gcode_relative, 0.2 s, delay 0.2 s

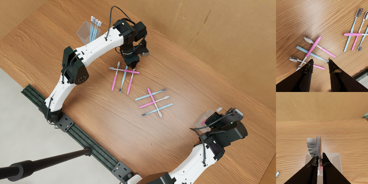R 477 -392 177, 75 -6 -66, -6 -100 1, 4. L 445 98 111, -10 -26 -96, -43 -86 28, 35. Camera 170 -147 946, 21 15 -97, 62 -79 1

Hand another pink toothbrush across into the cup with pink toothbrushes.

T1 G91 G1 X-1.7 Y0.6 Z-9.5 A0.3 B0.2 C0.0 S0.0
T2 G91 G1 X-0.8 Y1.8 Z-7.8 A3.4 B-0.9 C-7.0 S35.0
